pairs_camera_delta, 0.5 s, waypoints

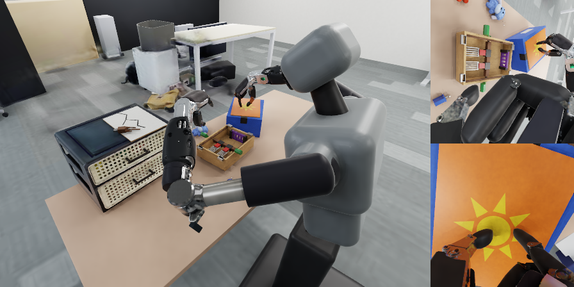R 158 -205 1231, -1 80 60, -99 6 -10, 26, tips 23 25 160, 9 59 150, -2 34 79, -16 33 80, -26 24 71. L -27 -105 819, 27 19 95, 38 -92 8, 61, tips -23 1 164, -11 76 149, 2 34 81, 17 33 81, 27 23 72. Camera 679, 0 -81 -59

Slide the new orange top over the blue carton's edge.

R: position x=+12 y=+5 z=+0 rotation rx=+0.0 ry=+0.4 rz=-0.2 grip=+7 thumb thumb_x=+0 thumb_y=+1 thumb_z=+0 index index_x=+0 index_y=+0 index_z=+0 | L: position x=+0 y=+0 z=+0 rotation rx=-0.2 ry=+0.0 rz=+0.0 grip=+5 thumb thumb_x=+0 thumb_y=+1 thumb_z=+0 index index_x=+0 index_y=-1 index_z=+0 middle middle_x=+0 middle_y=+0 middle_z=+0
